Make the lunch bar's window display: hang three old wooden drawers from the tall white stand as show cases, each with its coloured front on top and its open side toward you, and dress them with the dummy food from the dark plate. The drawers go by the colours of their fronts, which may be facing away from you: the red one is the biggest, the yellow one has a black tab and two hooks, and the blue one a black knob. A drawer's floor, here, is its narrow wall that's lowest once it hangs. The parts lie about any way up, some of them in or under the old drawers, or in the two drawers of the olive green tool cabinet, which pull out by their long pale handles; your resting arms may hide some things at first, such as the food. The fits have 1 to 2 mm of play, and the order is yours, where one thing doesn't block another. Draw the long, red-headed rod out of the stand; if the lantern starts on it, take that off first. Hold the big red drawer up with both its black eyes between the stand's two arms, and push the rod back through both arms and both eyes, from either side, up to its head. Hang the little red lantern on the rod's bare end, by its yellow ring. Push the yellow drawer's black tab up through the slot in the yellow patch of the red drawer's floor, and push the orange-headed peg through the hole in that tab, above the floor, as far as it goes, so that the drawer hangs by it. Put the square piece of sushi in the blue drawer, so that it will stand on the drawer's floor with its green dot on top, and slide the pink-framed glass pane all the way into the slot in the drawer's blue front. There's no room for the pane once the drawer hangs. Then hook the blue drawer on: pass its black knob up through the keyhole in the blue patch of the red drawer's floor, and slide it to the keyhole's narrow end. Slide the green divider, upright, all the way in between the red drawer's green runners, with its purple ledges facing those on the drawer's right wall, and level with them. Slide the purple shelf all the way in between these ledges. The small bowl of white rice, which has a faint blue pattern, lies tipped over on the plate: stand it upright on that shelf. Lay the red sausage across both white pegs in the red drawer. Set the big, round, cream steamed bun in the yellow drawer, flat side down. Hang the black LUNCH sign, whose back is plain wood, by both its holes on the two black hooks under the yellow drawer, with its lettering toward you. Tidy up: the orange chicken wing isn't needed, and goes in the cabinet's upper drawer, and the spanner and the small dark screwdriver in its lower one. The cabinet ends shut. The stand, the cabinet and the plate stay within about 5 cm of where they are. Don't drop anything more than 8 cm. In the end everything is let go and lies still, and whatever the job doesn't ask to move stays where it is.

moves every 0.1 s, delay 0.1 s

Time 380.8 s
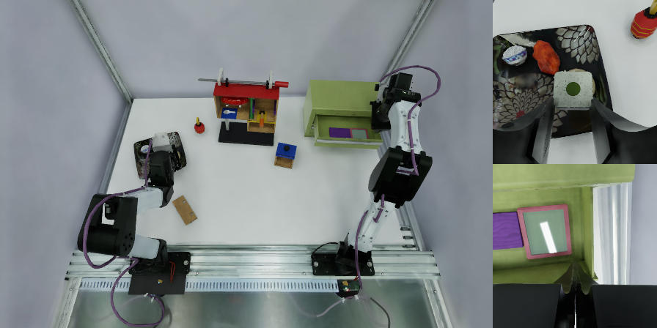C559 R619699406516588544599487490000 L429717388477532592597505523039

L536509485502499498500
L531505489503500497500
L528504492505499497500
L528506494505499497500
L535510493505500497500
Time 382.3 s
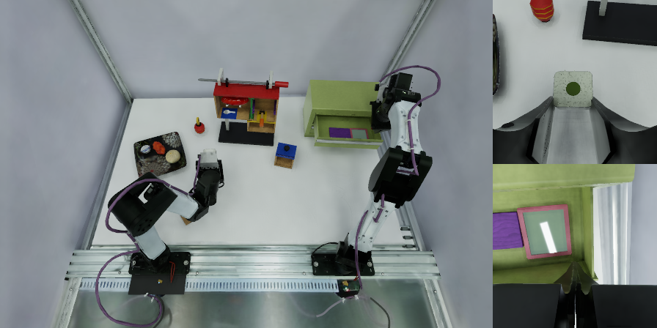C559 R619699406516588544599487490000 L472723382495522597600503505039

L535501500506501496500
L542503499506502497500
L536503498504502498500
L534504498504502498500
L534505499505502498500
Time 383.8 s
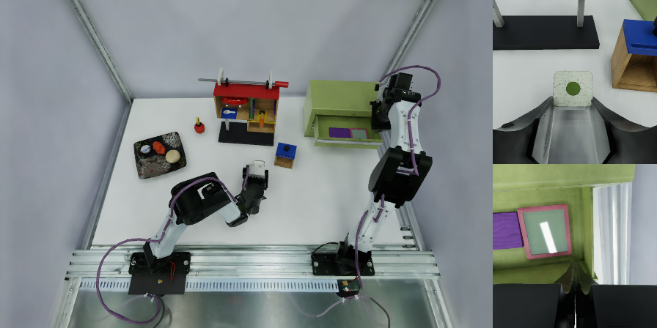C559 R619699406516588544599487490000 L517727380513506599599499487039

L531511495503504502500
L527509497503503502500
L528509497503503501500
L526511495502503502500
L521512494501503502500
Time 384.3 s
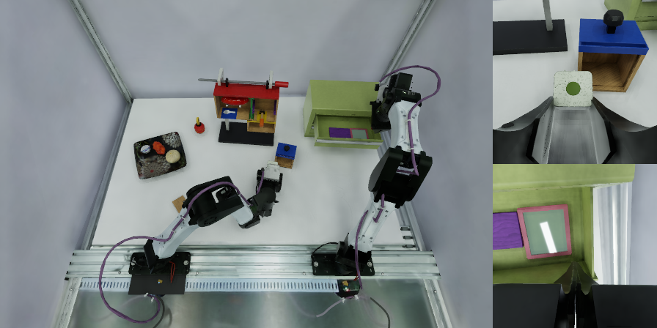C559 R619699406516588544599487490000 L530728379519501598598500481039

L517511496
L514511497501502502500
L512511497
L511512496
L511512496500502501500
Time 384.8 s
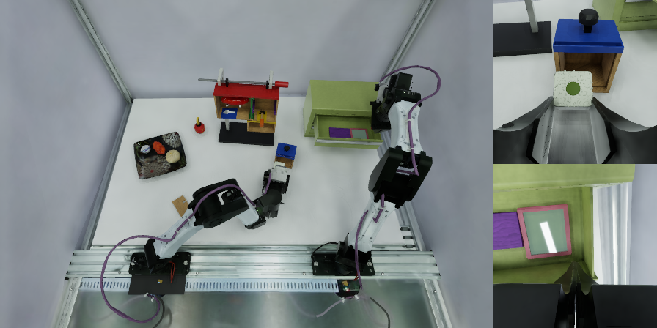C559 R619699406516588544599487490000 L535729379521499598598501479039

L512511496
L509512496
L507512496
L504511496
L503512496
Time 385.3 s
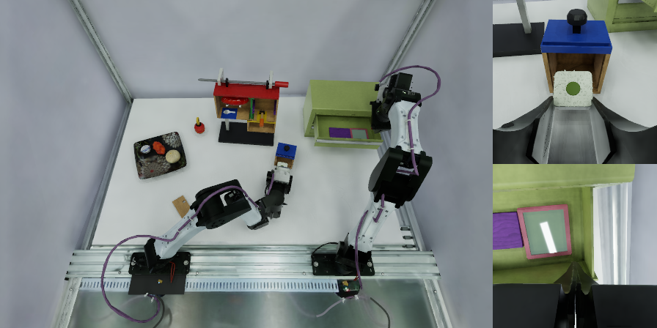C559 R619699406516588544599487490000 L538729379522498598598500478039

L502512497
L502512497
L502511497
L501506498
hold
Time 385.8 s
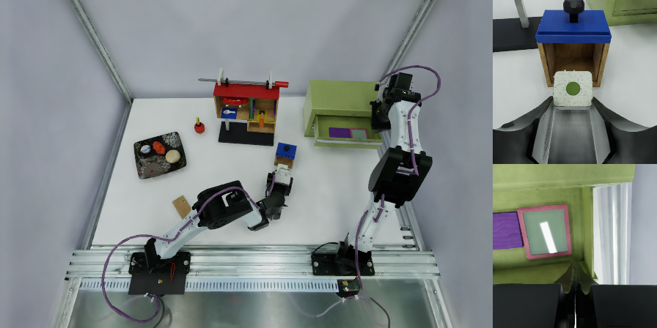C559 R619699406516588544599487490000 L539732378523499597597501477039

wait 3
L499498503
L499498505501499500500
L499498507502499500500
L500499509503500500500
L500501512
L500503514
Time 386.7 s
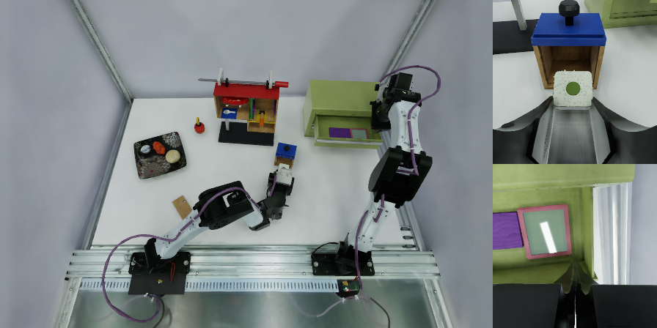C559 R619699406516588544599487490000 L540731378523498597597502477039

L500502518
L501501521
L502502522
L503504521
L503506520499502502500
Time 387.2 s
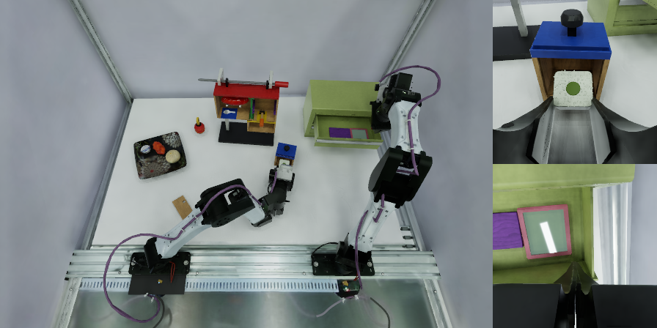C559 R619699406516588544599487490000 L541730384521496598598500479039

L503507519499502503500
L502508515499502503500
L502508514499502503500
L501508513499502503500
L501507514499502503500
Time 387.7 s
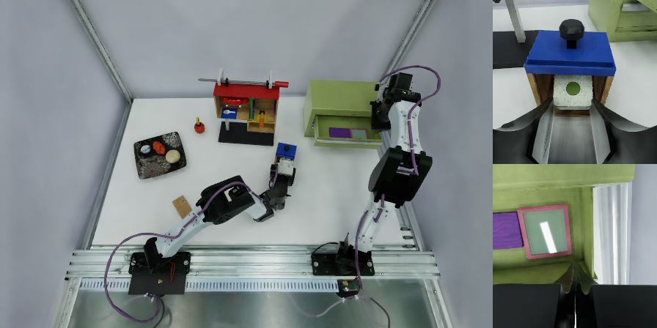C559 R619699406516588544599487490000 L542730388520495598598499480039

L500507513499502503500
L500508512499502503500
L499509510499502503500
L499509508499502503500
L499508506499502503500
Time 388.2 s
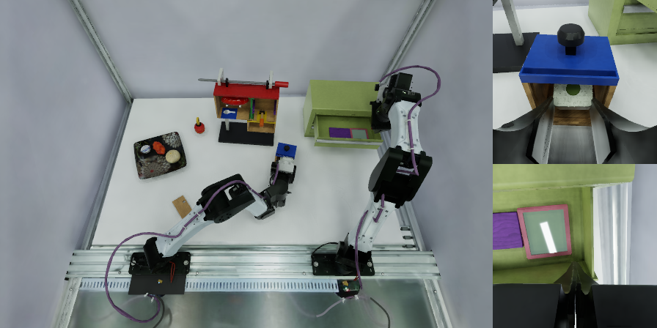C559 R619699406516588544599487490000 L542731391520495598598500480039

L499507506499502502500
L499506506499502502500
L499506506499502502500
L499505505
L499504503
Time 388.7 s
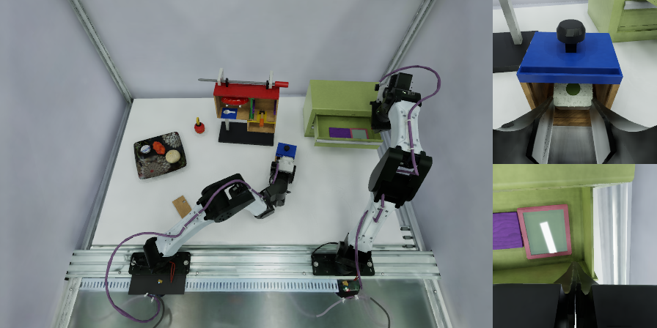C559 R619699406516588544599487490000 L542732392521496598598501479039

hold
hold
hold
hold
hold
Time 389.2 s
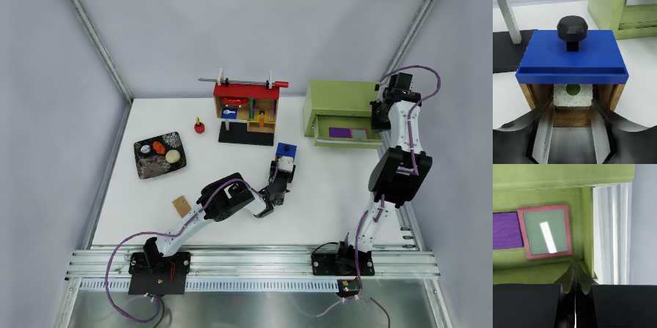C559 R619699406516588544599487490000 L542733393522497597597502478039

L500500499500500500514
L500499499500500500505
hold
hold
hold
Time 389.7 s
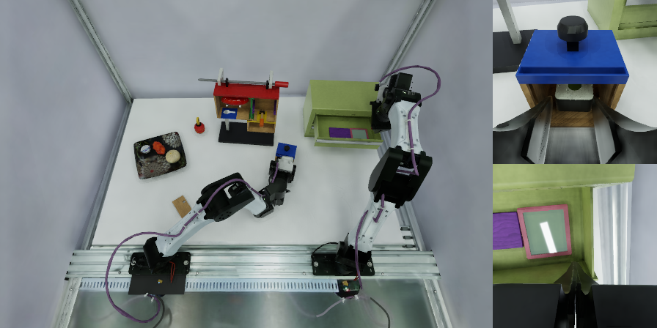C559 R619699406516588544599487490000 L542733393522497597597502478044

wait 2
L500499497
L501499494
L499499491
L497499489
L495500485500499499500
L494498482
L495494484
L495494486
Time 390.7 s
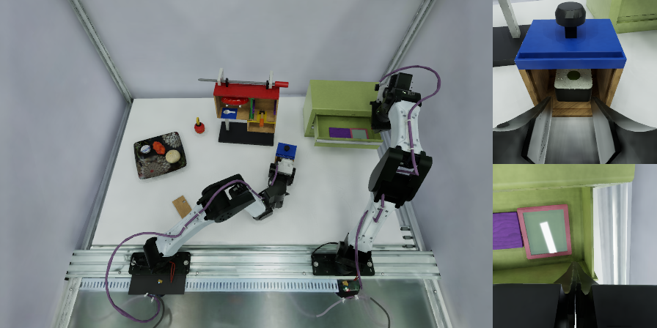C559 R619699406516588544599487490000 L542734390523497597597502477044

L495494487
L495494486
L495495485
L495495485
L495495488
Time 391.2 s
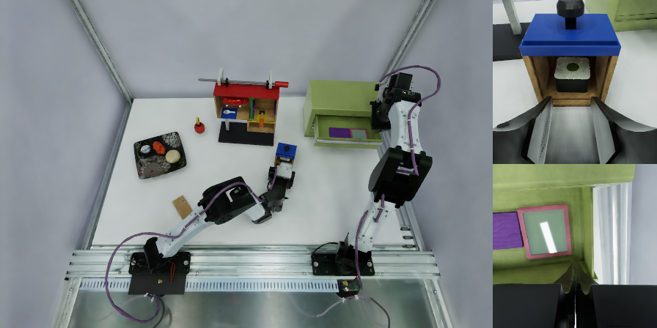C559 R619699406516588544599487490000 L541735387523496597597501477044

L495494491
L496493494
L496493494
L496493494
L496493494
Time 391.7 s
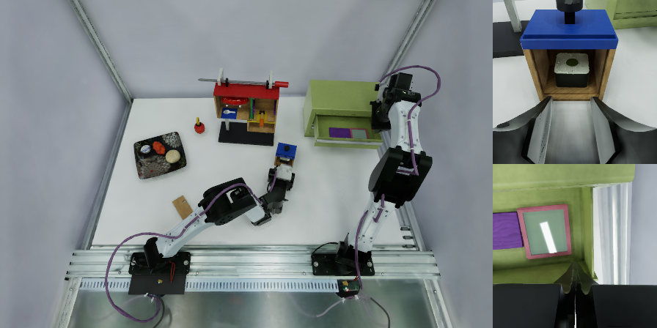C559 R619699406516588544599487490000 L541735385523496597597501477044

L497493495
L499493498
L500493501
L500493502
L500495502
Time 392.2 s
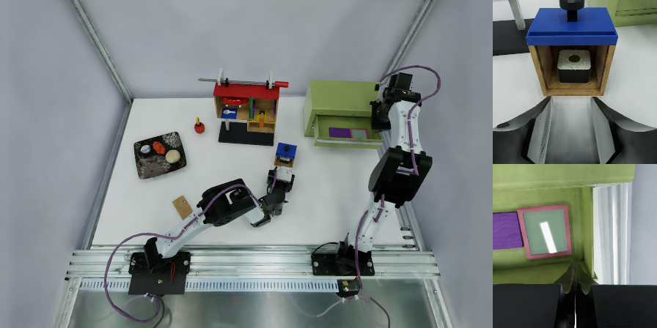C559 R619699406516588544599487490000 L540734384522497597598502478044

L500497501
hold
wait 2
R500502502 L499495499499504498500
R501504505500501499500 L497491497498507497500
R502510509501501498500 L492480489496513494508
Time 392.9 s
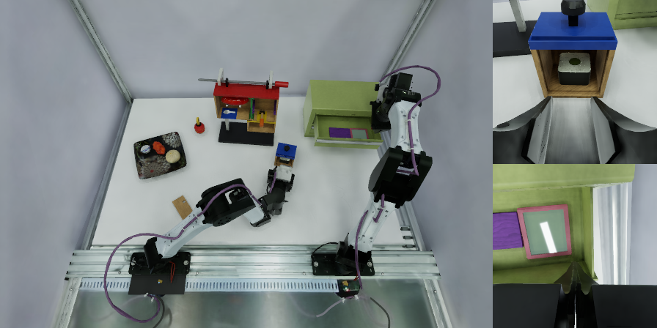C559 R619699406516588544599487490000 L540733383522497597597501478044

R504516513501502497500 L491470483495520491508
R505517512500502497500 L493475487496517492506
R505524511499502497500 L493473487495518490508
R504529510498502498500 L493477484494520491508
R503527509498502498500 L491486481494519494506
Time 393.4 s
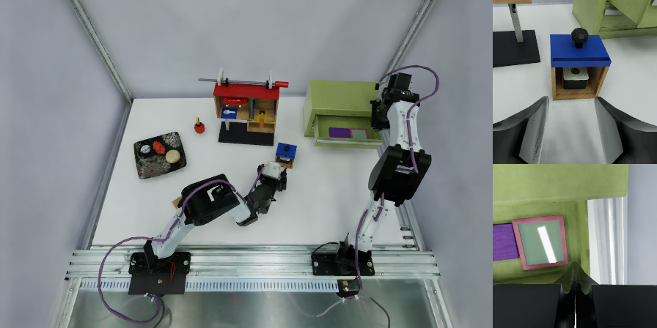C559 R621701409519587546598485488000 L534722377537499593592491463055

R502528509498502498500 L490478481494520493508
R501529509497502498500 L491474480494522492507
R500527507497502498500 L491483480494520494505
R499526505497502499500 L489480479493521493508
R499525502 L490480477493522493508
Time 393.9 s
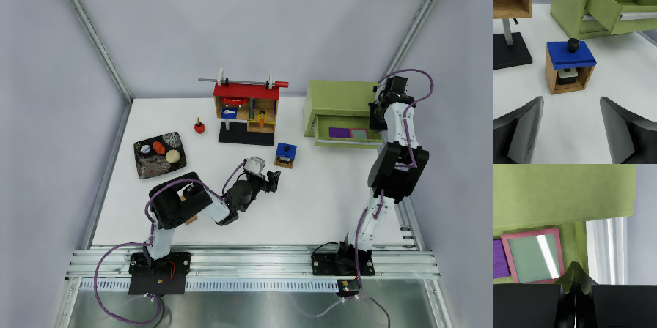C559 R623707412521587545598483487000 L527711371555500584582479446066

R499522501 L491488478492520496506
R499521500 L489483477493521495508
R499519500 L490482475492523494507
R498519499 L490490476492521496506
R498518498497501500500 L488486475492521495508
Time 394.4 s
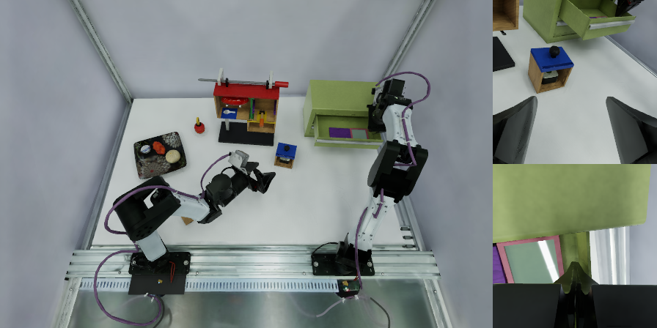C559 R623710412521586546598482487000 L520700364570498571567468433079

R498517498497501500500 L489485473491523495508
R498516498497502500500 L489491474491521497505
R498516498497502500500 L487486474491522496500
R498516497497502500500 L487485472491523496500
R498516497497501500500 L488491474491521497500
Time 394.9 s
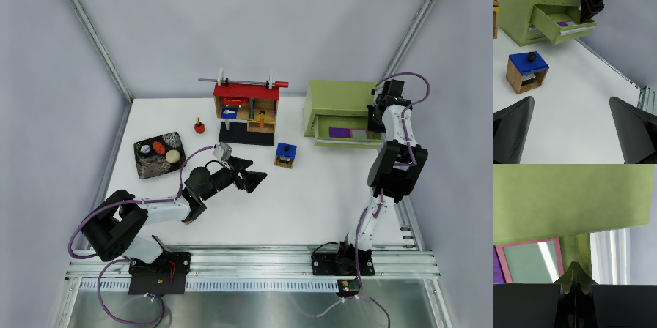C559 R623710413522586546598482487000 L513688357583493556548457423087

R496515497497501500500 L487488473491522496500
R496512498 L487487471490523495500
R496508501 L487490474490522496500
R495504502 L485485474491522496500
R494504501 L484482473491522495500
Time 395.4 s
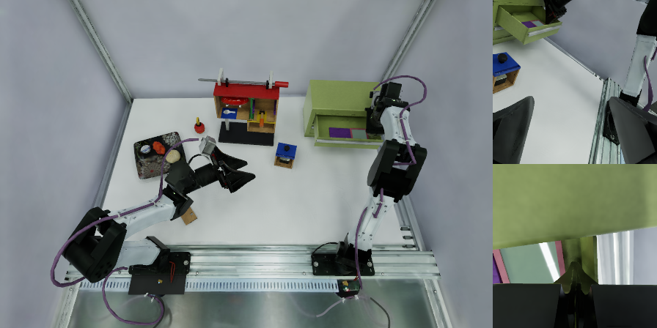C559 R623713412522587544597482487000 L506677350591487539527449419087

R494504501 L485483476492520496500
R493504500 L483477477492521495500
R492503500 L482473477493521494500
R493503500 L486477483496517495500
R492502500 L490478488499513496500
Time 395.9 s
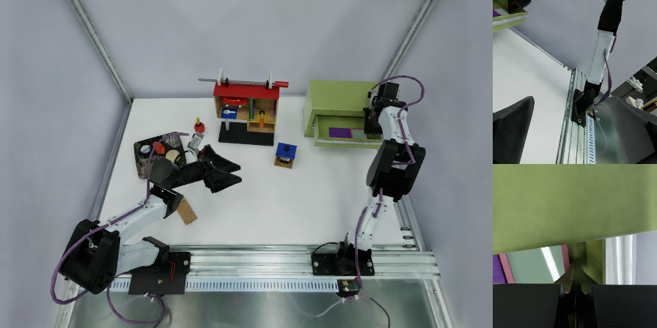C559 R621714412522587543597482487000 L498669343596483522507439421087

R491501500 L494481493501509497500
R490501500 L496485499502506498500
R489501500 L498489502502503498500
R489501499 L499492504502502499500
R490501499 L500495505
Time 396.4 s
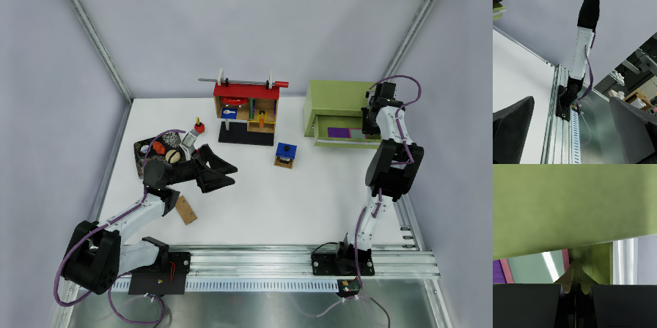C559 R620714413523587543597481486000 L495665339597479514498437422087

R492501498 L500496506
R492501498 L501496507
R492500497 L501497507
R492498495498499503500 L501500506
R491495493497499504500 L501503504
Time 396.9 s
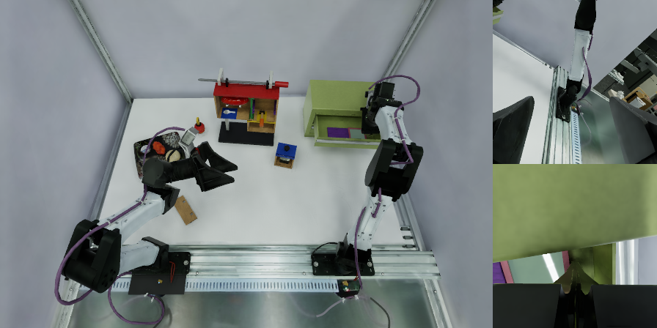C559 R619714413524587543597480486000 L495663339597478512496439421087

R491491491496499505500 L500503502
R484491487492497508519
R479490484489496511519
R482491489491496509517
R482495489491496509540
